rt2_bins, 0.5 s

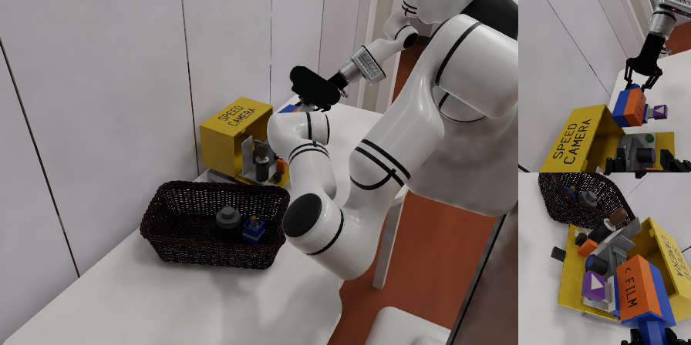R 415 -224 149, 55 64 -54, 74 -5 68, 28. L 350 -10 213, 45 -74 -50, -86 -22 -46, 45. Camera -50 783 731, 42 -70 -58, -86 -51 0

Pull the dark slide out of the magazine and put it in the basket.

0 139 136 125 127 120 133 255 131 117 121 133 170 187 75
